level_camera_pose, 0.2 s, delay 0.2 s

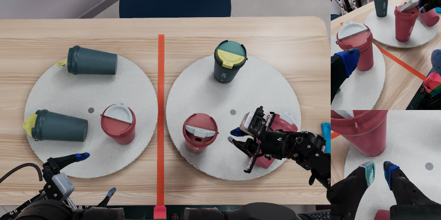R 159 848 231, -71 63 33, 46 6 88, 11. L -150 747 123, 75 25 61, 63 0 -77, 91. Camera 964, -1 94 34, 100 1 0
R540712308429563533546506588011 L462687281575525561563500423091

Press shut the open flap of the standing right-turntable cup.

R536702318442573535557505582000
